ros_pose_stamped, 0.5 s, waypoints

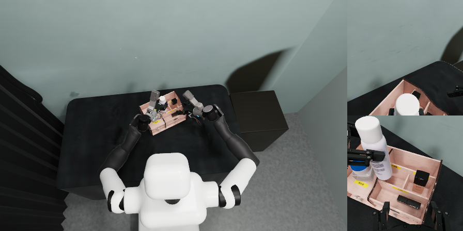R 580 -76 197, 53 58 -61, 74 -67 0, 71. L 603 44 240, 80 -41 -44, -46 -89 0, 44. Camera -105 -3 1369, 47 -1 -88, -4 -100 0
right_pose: {position: {x: 0.5797, y: -0.0756, z: 0.1966}, orientation: {x: -0.822, y: -0.362, z: -0.402, w: 0.178}}
right_gripper: {position: 0.0714}
left_pose: {position: {x: 0.6033, y: 0.0442, z: 0.2399}, orientation: {x: 0.825, y: -0.202, z: 0.514, w: 0.123}}
left_gripper: {position: 0.0438}

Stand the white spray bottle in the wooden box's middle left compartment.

right_pose: {position: {x: 0.5798, y: -0.0760, z: 0.1968}, orientation: {x: -0.822, y: -0.362, z: -0.402, w: 0.178}}
right_gripper: {position: 0.0724}
left_pose: {position: {x: 0.6229, y: 0.0401, z: 0.2374}, orientation: {x: 0.824, y: -0.202, z: 0.516, w: 0.122}}
left_gripper: {position: 0.0000}
